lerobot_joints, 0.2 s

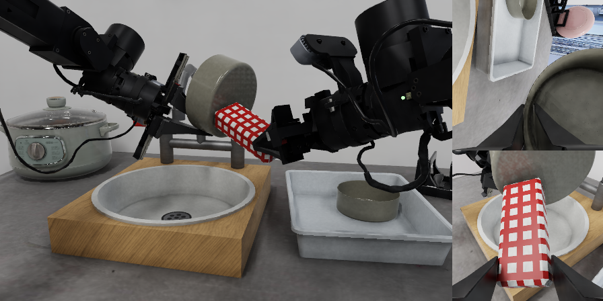R joints 40 57 35 1 -12 -5, 250 -52 198, 55 74 -39, 80 -61 -3, 46. L joints -17 90 66 -21 54 -55, 331 51 194, 14 -89 -43, 17 -41 90, 7. Camera -215 -75 311, 95 17 -26, 18 -98 0
{"right_j1.pos": 40.1, "right_j2.pos": 57.1, "right_j3.pos": 35.1, "right_j4.pos": 1.3, "right_j5.pos": -12.0, "right_j6.pos": -4.7, "right_grip.pos": 52, "left_j1.pos": -16.9, "left_j2.pos": 90.0, "left_j3.pos": 65.7, "left_j4.pos": -20.9, "left_j5.pos": 53.7, "left_j6.pos": -54.6, "left_grip.pos": 8}

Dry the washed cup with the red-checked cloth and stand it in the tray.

{"right_j1.pos": 32.7, "right_j2.pos": 61.1, "right_j3.pos": 33.6, "right_j4.pos": 9.6, "right_j5.pos": -21.3, "right_j6.pos": -8.7, "right_grip.pos": 0, "left_j1.pos": -16.8, "left_j2.pos": 90.3, "left_j3.pos": 66.1, "left_j4.pos": -21.3, "left_j5.pos": 54.6, "left_j6.pos": -54.1, "left_grip.pos": 0}
